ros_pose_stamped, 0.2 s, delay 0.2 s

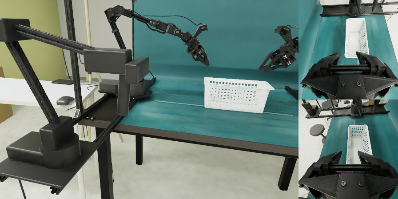R -45 -154 214, -9 79 -61, 100 5 -8, 56. L 41 90 215, 7 -76 -65, -100 -4 -5, 56. Camera -1054 121 398, 91 22 -35, 24 -97 1
right_pose: {position: {x: -0.0446, y: -0.1537, z: 0.2138}, orientation: {x: -0.630, y: -0.639, z: -0.276, w: 0.344}}
right_gripper: {position: 0.0564}
left_pose: {position: {x: 0.0408, y: 0.0901, z: 0.2147}, orientation: {x: 0.648, y: -0.636, z: 0.318, w: 0.272}}
left_gripper: {position: 0.0564}

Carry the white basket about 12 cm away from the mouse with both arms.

right_pose: {position: {x: -0.0565, y: -0.1560, z: 0.1926}, orientation: {x: -0.662, y: -0.671, z: -0.215, w: 0.257}}
left_pose: {position: {x: 0.0567, y: 0.0680, z: 0.1913}, orientation: {x: 0.677, y: -0.665, z: 0.237, w: 0.209}}
